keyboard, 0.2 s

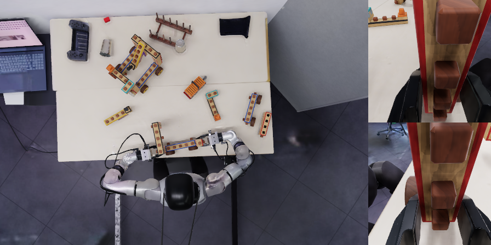R 79 1445 -38, -94 26 -22, -23 -3 97, 31. L -113 1411 -79, 95 26 20, 20 2 -98, 31. Camera 1505, 0 100 5, 100 0 0

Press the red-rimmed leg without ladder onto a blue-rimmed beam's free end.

R> a1 x31 L> x31
